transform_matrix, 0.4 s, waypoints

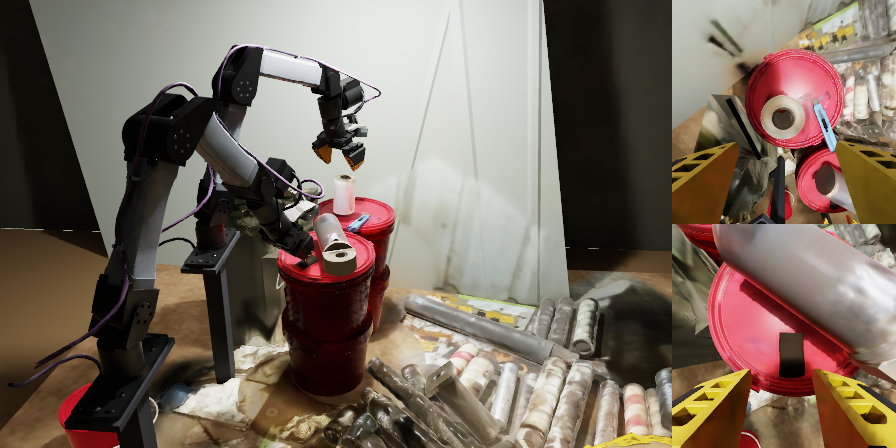R 205 203 35, 31 46 -83, 80 -60 -4, 55. L 287 516 152, 17 20 -97, 77 -64 1, 93. Camera 385 -867 562, -7 92 -39, 100 8 0
right matrix: 0.517 0.796 0.315 0.205 0.649 -0.604 0.463 0.203 0.559 -0.035 -0.829 0.035; gripper: 0.055
left matrix: 0.619 0.766 0.174 0.287 0.740 -0.643 0.196 0.516 0.262 0.007 -0.965 0.152; gripper: 0.093

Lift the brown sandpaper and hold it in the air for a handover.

right matrix: 0.520 0.798 0.304 0.213 0.664 -0.602 0.443 0.202 0.536 -0.029 -0.843 0.000
